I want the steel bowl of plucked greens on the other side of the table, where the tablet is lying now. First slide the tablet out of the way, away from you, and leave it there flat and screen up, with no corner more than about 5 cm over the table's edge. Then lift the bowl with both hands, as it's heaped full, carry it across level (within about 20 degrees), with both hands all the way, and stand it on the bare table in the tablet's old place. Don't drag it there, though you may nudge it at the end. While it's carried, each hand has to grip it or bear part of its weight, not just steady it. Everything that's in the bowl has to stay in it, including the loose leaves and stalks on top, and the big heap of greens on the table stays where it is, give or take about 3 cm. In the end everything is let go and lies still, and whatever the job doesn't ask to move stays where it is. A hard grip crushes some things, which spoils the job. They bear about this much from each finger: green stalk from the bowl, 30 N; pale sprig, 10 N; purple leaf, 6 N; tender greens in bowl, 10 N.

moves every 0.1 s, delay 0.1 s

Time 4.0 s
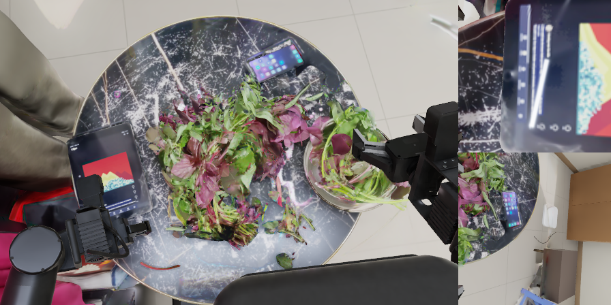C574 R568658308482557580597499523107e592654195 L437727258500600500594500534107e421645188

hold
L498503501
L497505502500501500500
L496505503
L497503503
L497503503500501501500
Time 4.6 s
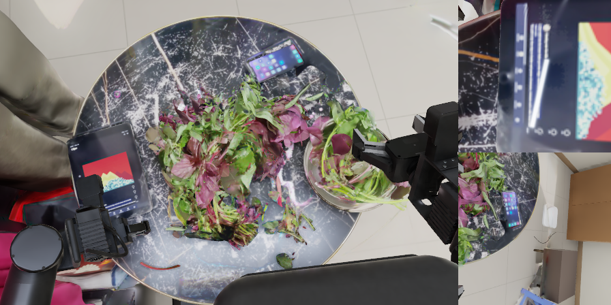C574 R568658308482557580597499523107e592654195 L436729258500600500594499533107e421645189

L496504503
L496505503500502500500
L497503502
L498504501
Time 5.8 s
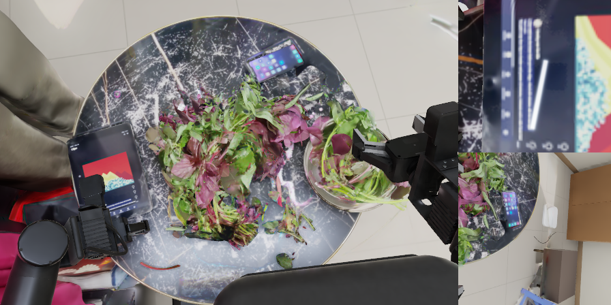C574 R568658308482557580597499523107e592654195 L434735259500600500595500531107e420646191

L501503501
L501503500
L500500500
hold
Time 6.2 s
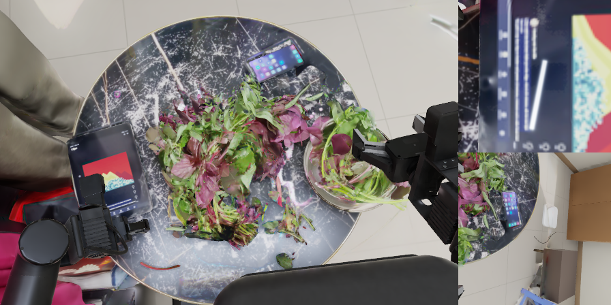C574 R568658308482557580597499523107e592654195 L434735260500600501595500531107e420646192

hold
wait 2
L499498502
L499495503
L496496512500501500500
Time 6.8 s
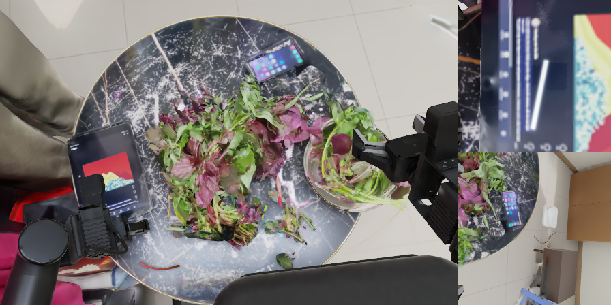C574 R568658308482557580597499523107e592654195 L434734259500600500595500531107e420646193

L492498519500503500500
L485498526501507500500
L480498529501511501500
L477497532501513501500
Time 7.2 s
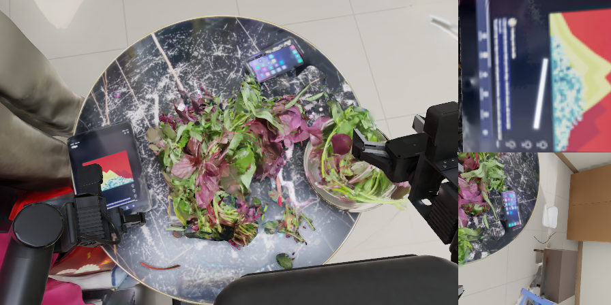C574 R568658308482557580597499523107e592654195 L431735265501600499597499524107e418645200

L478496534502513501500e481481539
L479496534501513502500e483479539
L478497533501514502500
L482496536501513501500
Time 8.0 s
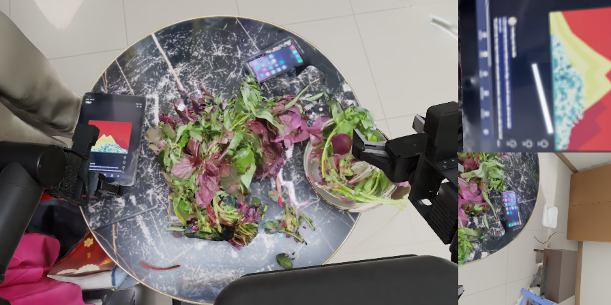C574 R568658308482557580597499523107e592654195 L416735289500600499599500486107e411633229

L496496538502511500500
L499496537502510500500
L501496536503508500500
L505497536503507500500
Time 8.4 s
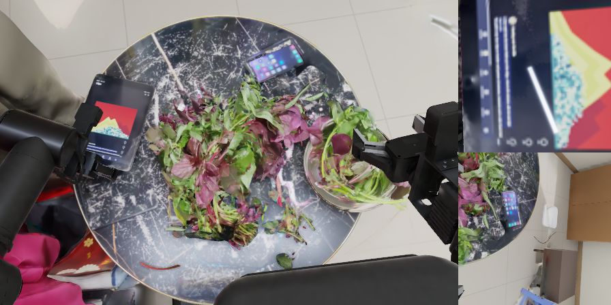C574 R568658308482557580597499523107e592654195 L413734302500600500596500472107e415629241

L506498534503506500500
L510498533503504499500
L511497532503502499500
L512497528
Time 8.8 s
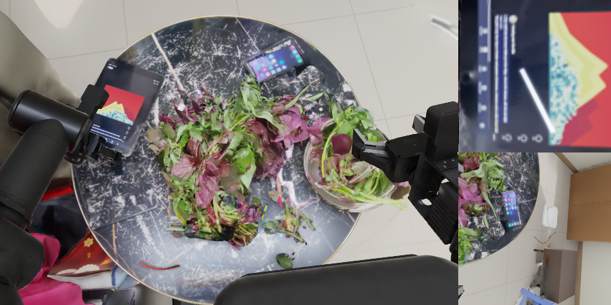C574 R568658308482557580597499523107e592654195 L415734314501600503594500466107e423628251

L513498525501499499500
L511498519
L509497515
L504486505
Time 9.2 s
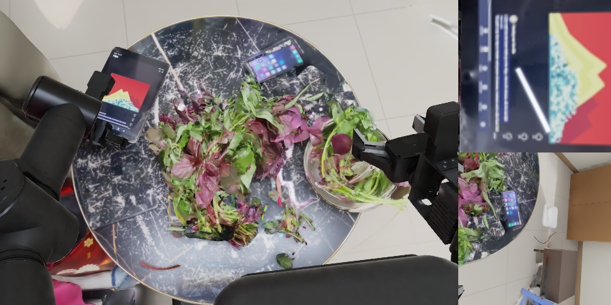C574 R568658308482557580597499523107e592654195 L418734322502600504594499467107e433626258

L500474497
L500461495505506499460
L504454493508511499460
L512450490509513498460
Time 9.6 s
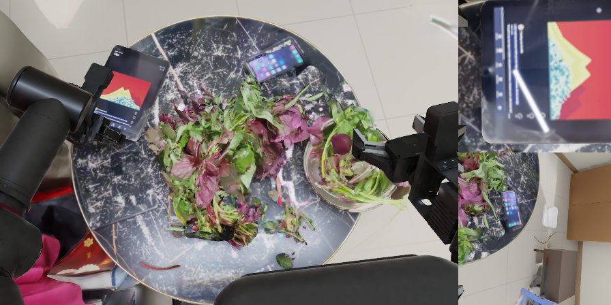C574 R568658308482557580597499523107e592654195 L420722322502600508592501462088e420623252

L516450488509514498460
L523453486510514498464
L527456484510514499477
L533462482509514498492
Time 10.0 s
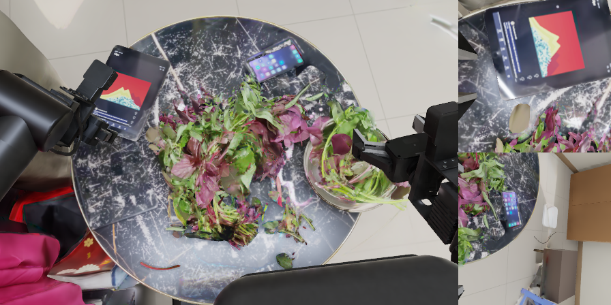C574 R568658308482557580597499523107e592654195 L429702317507598521583505445034e404618239

L537465481509514498500
L527477485506510499500
L515488491503506499500
L508494495502503500500
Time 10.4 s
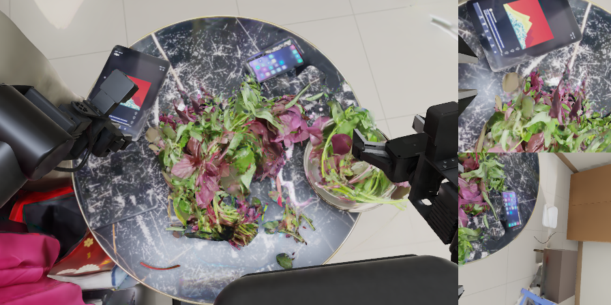C574 R568658308482557580597499523107e592654195 L441690312513595529574510433030e399614232

L508495496502503500500
L508496496501503500500
L506496497501502500500
L506496497502502500500
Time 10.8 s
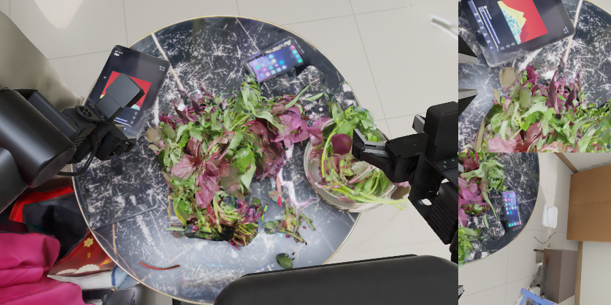C574 R568658308482557580597499523107e592654195 L444688310514594531571512431030e398614231

L506496497
L505497497501502499500
L503498499e497494501
Le498495501
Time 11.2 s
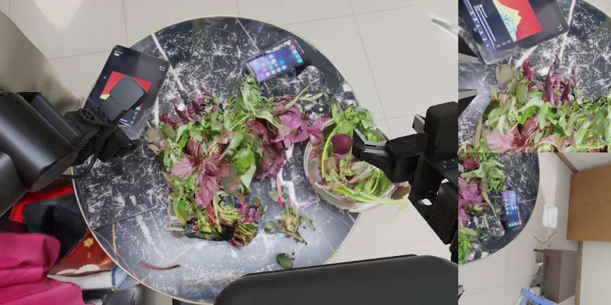C574 R568658308482557580597499523107e592654195 L446687309516593532570512429030e398613230

L499499501
L499499501
hold
hold
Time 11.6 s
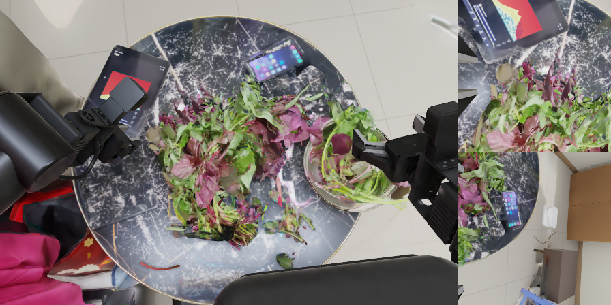C574 R568658308482557580597499523107e592654195 L446687309516593532569513429030e397612230

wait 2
R505501501497498503500 L514498494502503500500
R510503501493496506500 L527496488504507501500
R514500504495497505500 L527497486503507500500
R514499505495497505460 L528498486503507500500
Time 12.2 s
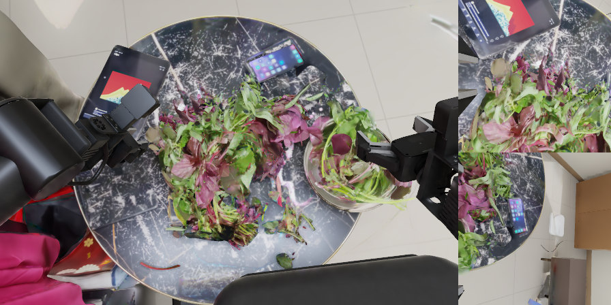C574 R570659308475561576596506527107e594655200 L452686307517592535565516426030e398613230

R514502504493496506460 L530498484504508501500
R521503505492498505460e551484521 L535498481504509500500
R518501504494499504460e540486513 L522499488502505500500
R520501504493498504463e532487514 L522500488503505500500
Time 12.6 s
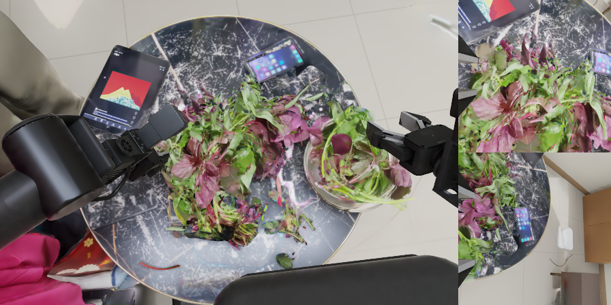C574 R572660309465564568593517532060e605652206 L464685302519590538557521421030e399616230

R518503504492496506476 L528499485505507501500
R517503505493496506490 L535500480504509500500e507505508
R511502503496498504500 L523500487502506500500e504500507
R510502503495498504500e525483503 L521499489503506501500
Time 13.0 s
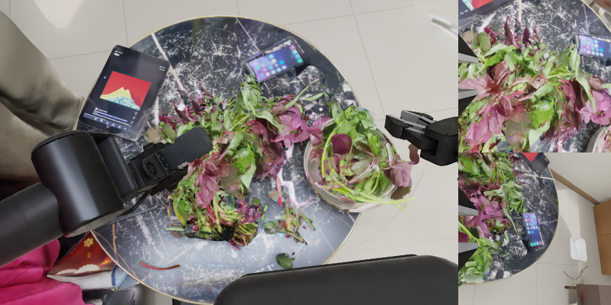C574 R578661310457568559590527535031e616647212 L474685296522589541550526417030e401619232

R511503502493496506500e533477505 L528499487505508501500
R517508502491495505500 L536500481504509500500
R509505500494497504500 L522501486502506500500
R509504502495497504500e523479503 L523501487502506499500
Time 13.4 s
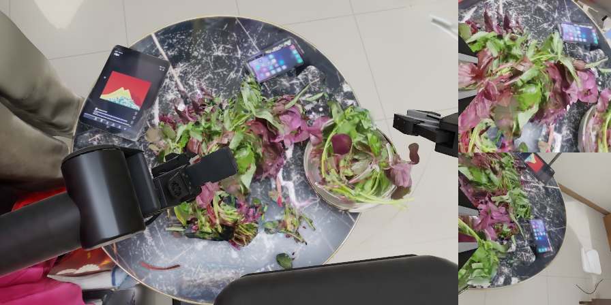C574 R582662311448569550585538536030e626639215 L484684292525586544541532415030e405622235

R510505502493495506500e529470504 L528502485504507500500
R516509500491495505500 L535502480504509500500e516508515
R510506500494498503500 L523502486502506500500e510501513
R510504502495498503500e519475506 L521500490504506501500
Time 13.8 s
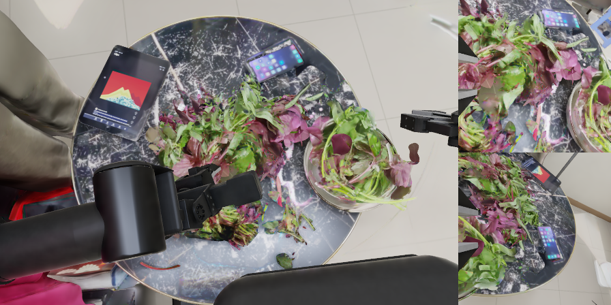C574 R586664311440569540579548537030e635630218 L495685286529584545533536413030e409625238

R510505502493495506500e524465510 L528501487505507501500
R516510500491495505500 L536503480504509500500
R510507500494497503500 L523503487502506500500e513503512
R509505502494497504500e510478512 L523503487502506500500e514501514
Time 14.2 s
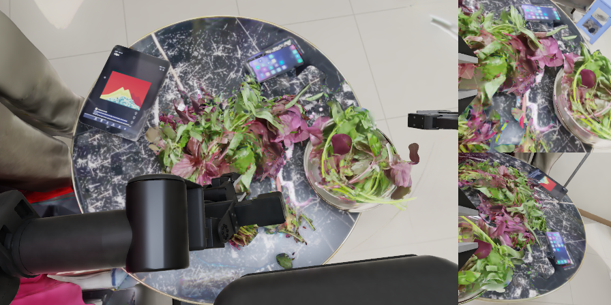C574 R590665312432567530573557537030e641620222 L506686281532582548524542412030e416629243

R510505502493496506500e511473517 L527503490505507501500
R515508502492496505500 L534505483505509501500
R509505502495497503500 L522504489503506500500
R508504503495497504500 L522505489502506500500e517500513
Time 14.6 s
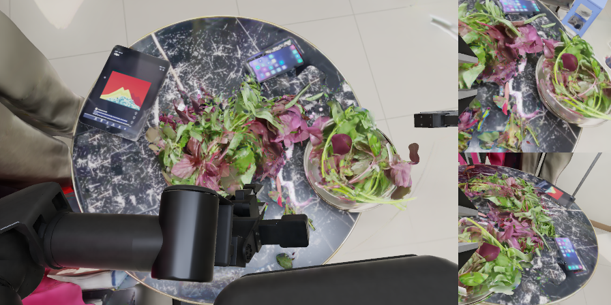C574 R593668312426564519566566535030e644612229 L516687277536579549516547413030e424631248

R509505503493496506500 L527506489504507501500e524501516
R513507504492496506500 L534507486505509501500
R507502504496497504500 L522504490503506501500
R506503505496497504500 L521506490503506501500
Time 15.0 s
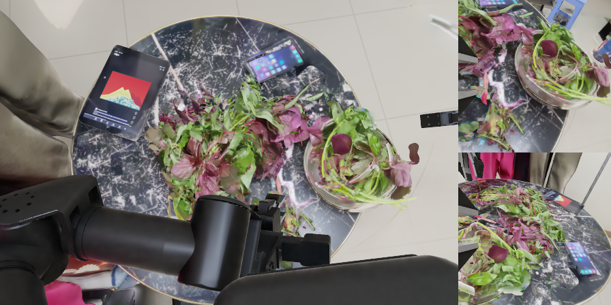C574 R597670313420559508559575532030e642611236 L527689272540577550507551414030e432633253

R508505503493496506500 L526508491504507500500e525498514
R507506504493497505500 L528509489504507500500e527496515
R505503504495497504500 L522507494504506501500
R504503503497498504500 L518506495503505501500
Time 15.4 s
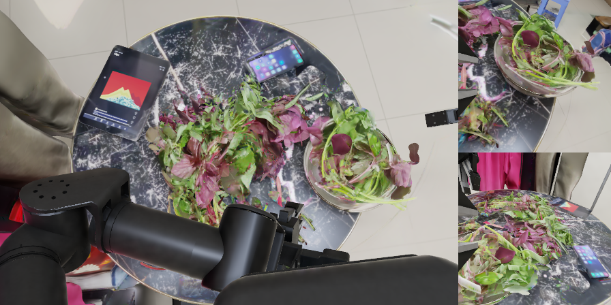C574 R600672313416554499552581528030e639612243 L536692269543575550499556417030e441633257

R503503503497498503500 L514505497502504501500
R503503502497498502500 L512504497502503501500
R501502503498499502500 L510503498
R502502502 L508503498501502500500e509495506
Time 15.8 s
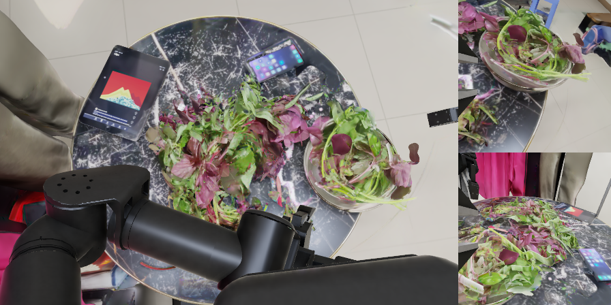C574 R602673314414550494547584525030e637612248 L542694268545574550495558419030e447633259

R501501501499499502500 L506503498e508493508
R501501501 L505502501502502500500
R501502501498499501500 L506502500
R502502501 L506503499501502501500
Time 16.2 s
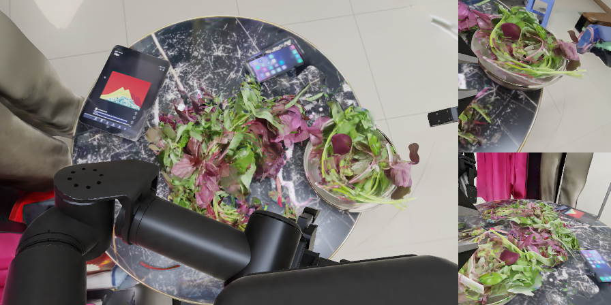C574 R602674314413548492545586524030e635613250 L545695267546573550493559420030e449631261

L505502499
Re501495503 L502500500
Re501495503
R503500500
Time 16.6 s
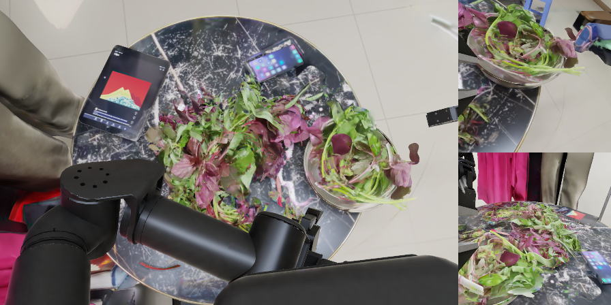C574 R602674314412547491544586524030e635612251 L546696267547573549491559420030e451631261

hold
hold
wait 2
R502514505502497497500 L508505500501502500500
R503528511504494494500 L516510500502503500500
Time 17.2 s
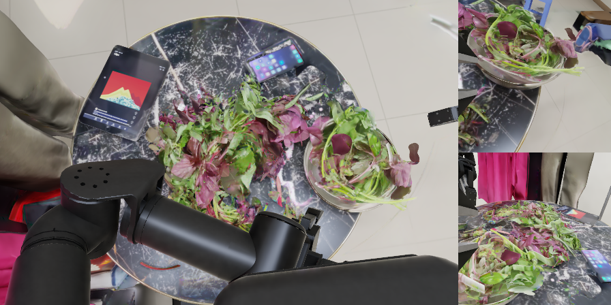C574 R603675315413549491546585525030e634612252 L547696267547573549491560420030e452631261

R497522510503495496500 L512508499502503500500
R495522509503495496500 L512508499502503500500
R498529510505494494500 L515511501502504500500
R494532510505494494500 L517512500502504500500
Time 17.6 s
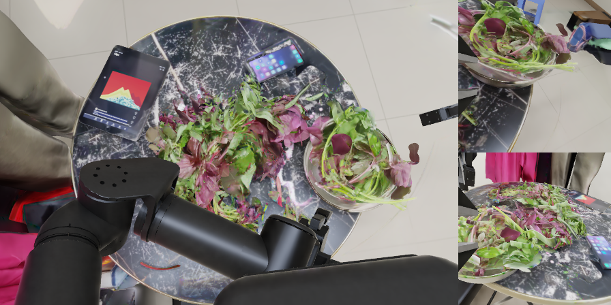C574 R604686319419557487550580533030e629616257 L552700267549572549487562423030e457631262

R494531509504494494500 L515511501503504500500e512505496
R494527507504495495500 L514510501502504500500e509507495
R493522505503496496500 L511511498500503501500
R496518504502496496500 L509508499
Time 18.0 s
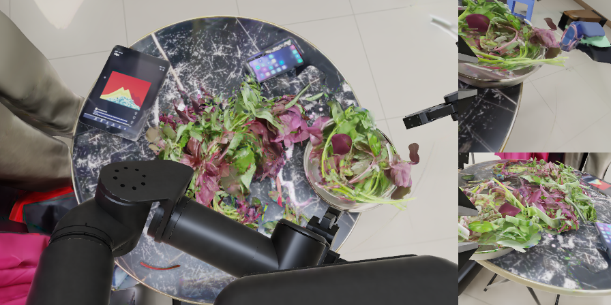C574 R602698322425564485554573543030e621620262 L559704268552570549483564425030e461632262

R496512503502497497500 L506505499501501500500
R495509503 L505505499e500508493
R496509502501498499500 L505505499500501500500e498509492
R495509502 L503505498499501500500
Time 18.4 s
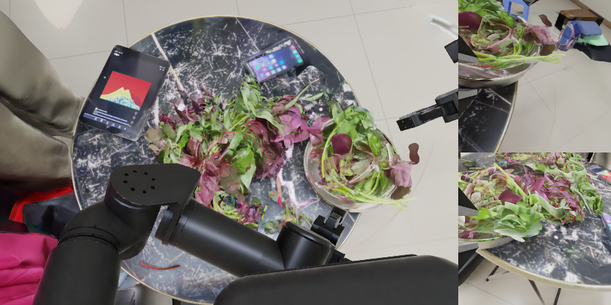C574 R602703323428568484555569546030e617622265 L562706269553570549481566427030e464633261

R496507502501499499500 L502504500
R497506501501499499500e497500503 L502504501
R497506501501498499500 L503503500501501500500e498507494
R499506501 L503503500e498509492
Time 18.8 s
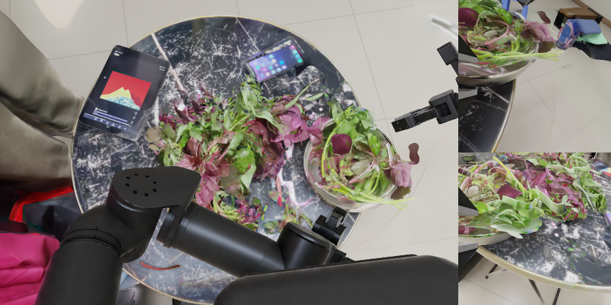C574 R601706323429569484555568548030e615622266 L563707269553569548480566427030e464634260

R497505502501499499500 L501504497
R498502501 L500502499
R498501500
hold
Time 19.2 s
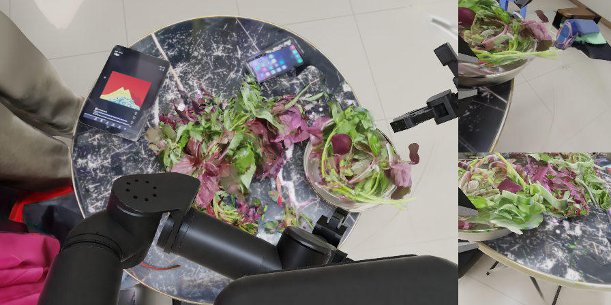C574 R600708324430570484556567549030e613623267 L563708269554569548480566427030e464636258

hold
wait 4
R496506499500500500494 L503506505
R492512497500500500494 L506511508
R492511497499500500495 L504508506
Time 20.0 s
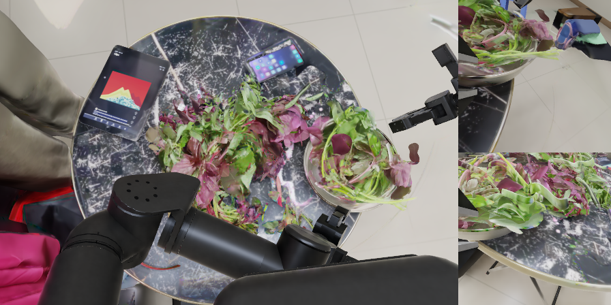C574 R599709323431570484556566550027e613623267 L564709270553569548480566427030e464636258

R493508497499500500493 L504507503500500500493
R493507497500500500494 L505508504500501500493e500507493
R493508497 L504508503
R497505498 L502505502
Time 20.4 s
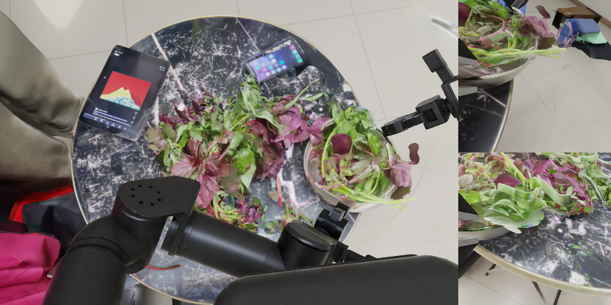C574 R597713322431570484556567549020e611625267 L566713273554569548480566428024e465638256

R496504498 L502504502
R496505498 L503504502
R495505498 L503504502
R496504499 L503503501e499507492
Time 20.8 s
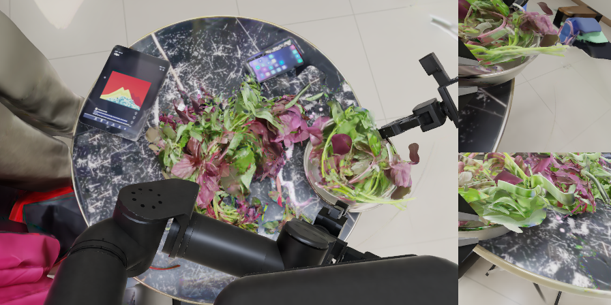C574 R595715321431570484556567549019e611626266 L566715274553570548480566428024e465639255

R496503498500499501494 L503503500500500499490e499507492
R496504498500500500494 L501505500499499500490
R497503499500500500483 L501503501499499500480
R498501499500499501485 L502499500500500500484
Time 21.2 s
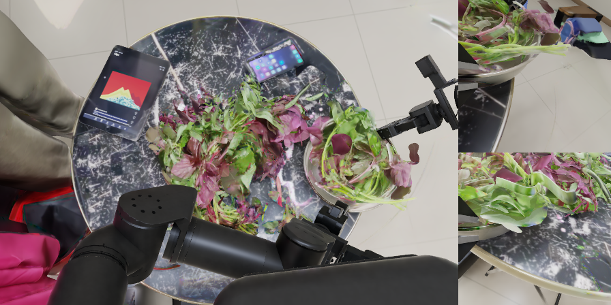C574 R594716321430570484556567550012e610626266 L567716275553569548480566427012e465641253

R500501500500500500492 L501499498500501500492
R500501500499500499492 L502499498500501499492
R500501500500500499492 L502499498500500499492
L501499498
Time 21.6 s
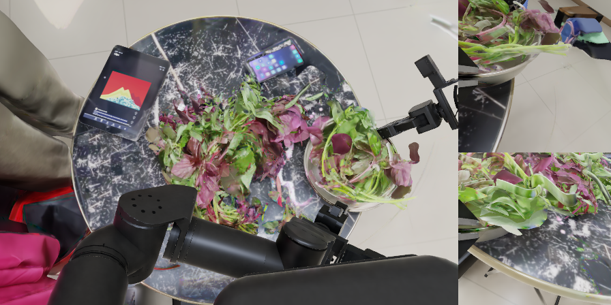C574 R594716321430570484555567550009e609626267 L567716275553569548480566427009e465641253

L501499498
L501499498
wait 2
R501494499 L501493499
R501488499 L501487499
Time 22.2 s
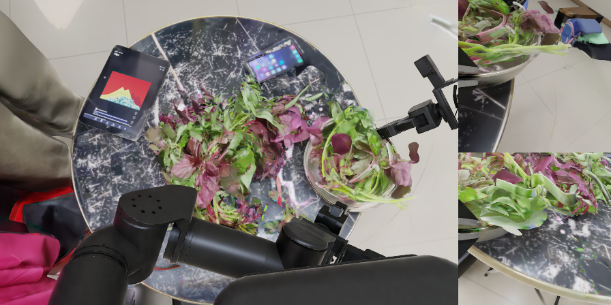C574 R594716320431570484556567550009e611626266 L567715275553569548481566427009e465641253

R501476501 L500477501
R499468502 L499470502
R492460502501501501492 L490462502500502500492e484493508
R484456500501502501492 L481458502e475490510
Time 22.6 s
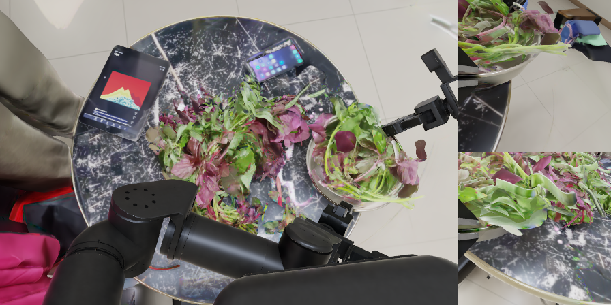C574 R593707320431570484556567549009e620623261 L566705274554570548480566427009e462638255

R472459499501502501492 L468462502500502499492
R466464498501503501492 L460466502501504500491
R465474498502502501492 L458477502501504501491
R469482498502502501492 L463485502501504500491
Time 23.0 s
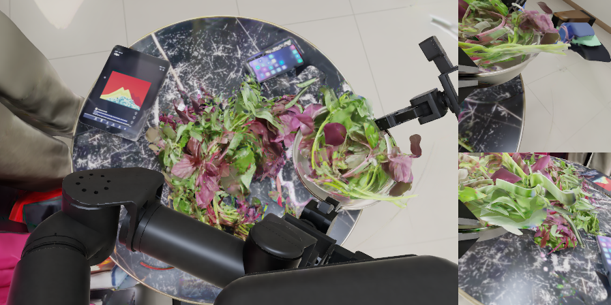C574 R582693318430570487559567546009e628619256 L553691274556569546477566428009e448632259

R471486497501503501492 L464490502500503500491
R469489498501503501492 L463493503500503501491
R468492499501503501492 L462496503500503501491
R467493498501503501492 L461497503501503501492
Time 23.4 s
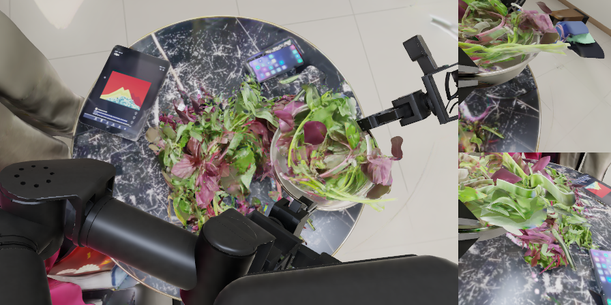C574 R570689316430571490561567543009e627623253 L539687273559569542474566429009e432624260

R467494498501503501492 L461498503501503501492
R467496498501503502492 L460500503501503501492e459475487
R468496498501503502492 L461501503500503501492e462476484
R468496498501503501492e490510499 L461501503500502501492
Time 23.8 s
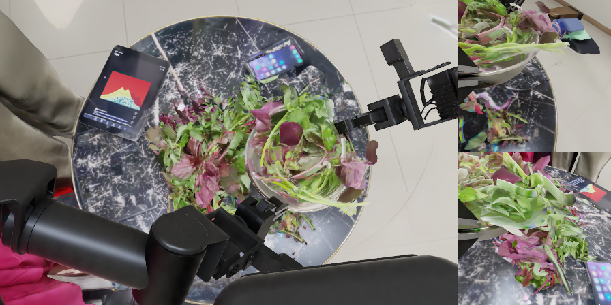C574 R558688314430571493563566540008e622630252 L525686272561569539470566431009e417614256

R467496499501503502492e492508499 L461500504501502501492
R468497498501503502492 L461500504501503501492
R480498500 L475501504
R480497500501502501492 L475500504500501501492
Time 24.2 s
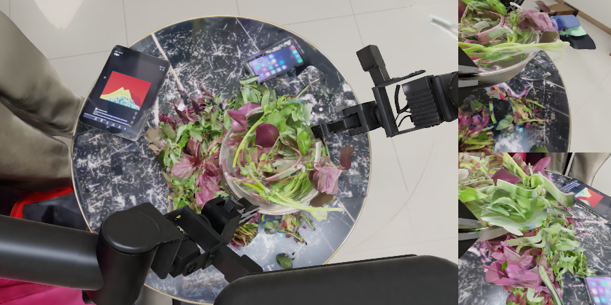C574 R546688312429570496564567538008e617635251 L511686272562569536467566432008e404604247

R473496499501503500492e495504500 L468500504501502500492
R466497498501504501492e496503500 L461501504501502501492
R468497497501503501492 L461500504500503501492
R467497498501503501492 L460501504500503501492
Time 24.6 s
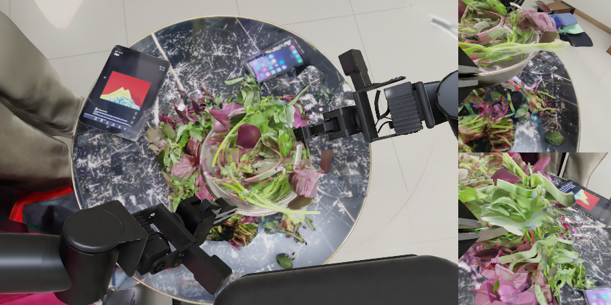C574 R535688310430571500566566535008e614638250 L499686271564569534464566434008e396597238

R467497498501503502492 L461501504501502501492e481490462
R467497498500503502492e492506499 L461501504501502501492e484494461
R466497497500504501492e492505500 L461501504500502500492
R466496498501504501492 L461501504500502500492
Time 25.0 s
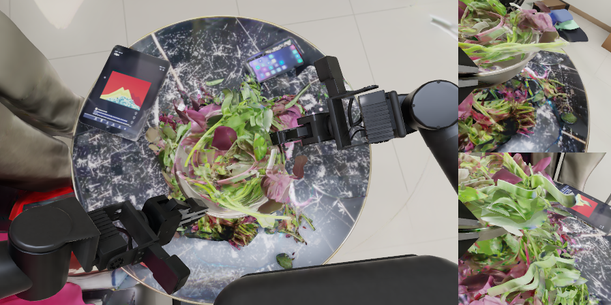C574 R523688308429571503568567532008e609641249 L484686271566569530461566436008e390593224

R479496499 L475501503
R479496499501502501492 L475500503501501501492
R471496499501503501492 L467500503501503501492
R466497497501504501492 L461501503
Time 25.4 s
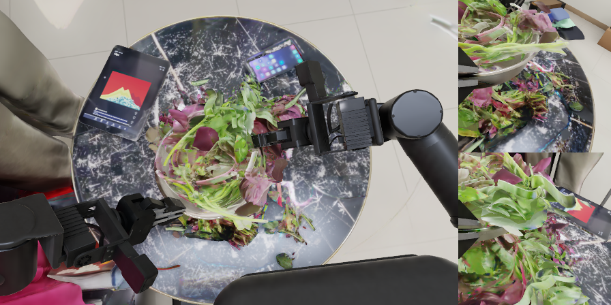C574 R513688306430571506569566529008e605644248 L473686271567569528458566437008e388591215

R466496497500504501492 L461501503500502501492
R465496497500503501492 L460501504500503501492
R466495498501503502492 L460501505501503501492
R466496497501504502492 L461501504501503501492
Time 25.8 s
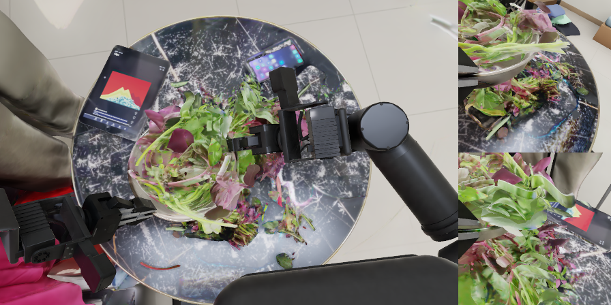C574 R499688304430571509570566526008e596648246 L458686271568569525455566439008e387591208

R466496496500504501492 L461501503501502501492
R466496497500504501493 L462501503501502501492
R466496497501504501493 L462502504500503501492
R466497497500504502492 L461502504500503501492
